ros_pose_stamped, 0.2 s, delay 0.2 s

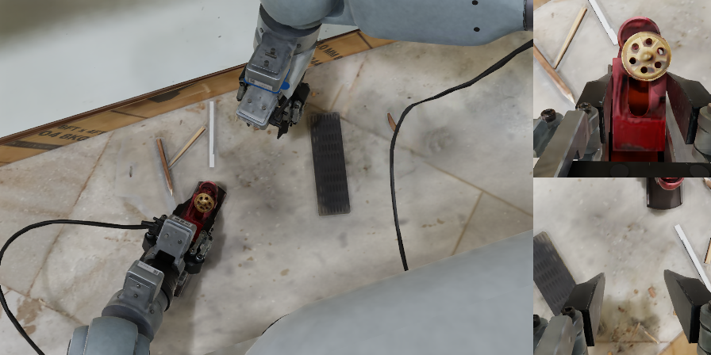R 347 -22 136, -28 23 -93, 66 75 -1, 45. L 276 102 49, 57 -52 -63, -68 -74 0, 37. Camera 115 49 1191, 15 -5 -99, -30 -95 0
right_pose: {position: {x: 0.3472, y: -0.0223, z: 0.1356}, orientation: {x: -0.346, y: -0.920, z: -0.058, w: 0.176}}
right_gripper: {position: 0.0450}
left_pose: {position: {x: 0.2758, y: 0.1024, z: 0.0494}, orientation: {x: 0.841, y: -0.328, z: 0.401, w: 0.156}}
left_gripper: {position: 0.0369}

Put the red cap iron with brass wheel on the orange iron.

right_pose: {position: {x: 0.3471, y: -0.0223, z: 0.1355}, orientation: {x: -0.345, y: -0.920, z: -0.059, w: 0.176}}
right_gripper: {position: 0.0459}
left_pose: {position: {x: 0.2675, y: 0.1106, z: 0.0425}, orientation: {x: 0.842, y: -0.326, z: 0.400, w: 0.154}}
left_gripper: {position: 0.0000}
